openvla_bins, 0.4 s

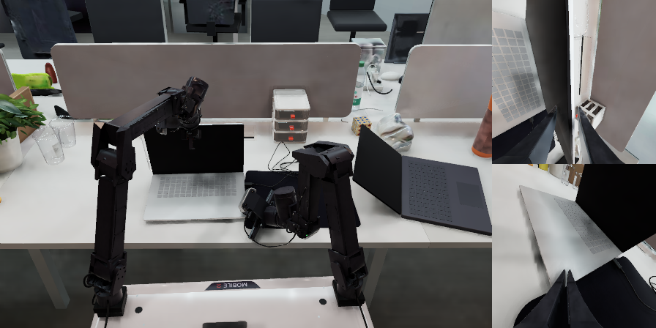R -5 148 1268, -74 -6 67, 43 -81 41, 6. L -171 -115 1283, -5 18 98, -4 -98 18, 32. Camera 900, 0 -80 -60

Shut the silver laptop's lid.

157 110 103 124 129 128 134 129 159 111 117 128 127 94
